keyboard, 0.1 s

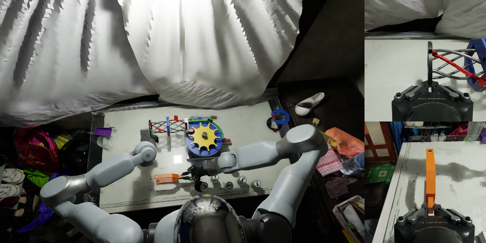R -12 1174 272, -76 64 -7, -8 0 100, 12. L -177 1113 495, -5 77 63, 100 -2 9, 7. Camera 1230, 0 89 46, 100 0 0

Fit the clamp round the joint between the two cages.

R> x12 L> x7
